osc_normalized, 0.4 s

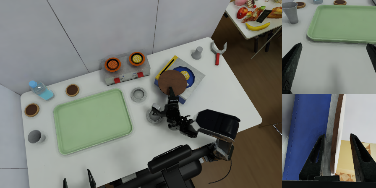R 347 -199 89, 94 -28 -18, 17 -5 98, 35. L 120 332 98, 99 4 -13, 4 -100 -1, 94. Camera 91 58 903, 34 -13 -93, -35 -94 0

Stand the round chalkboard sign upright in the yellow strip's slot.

[0.003, 0.001, 0.001, -0.006, -0.005, -0.002, 1.00, 0.000, 0.000, 0.000, 0.000, 0.000, 0.000, -1.00]
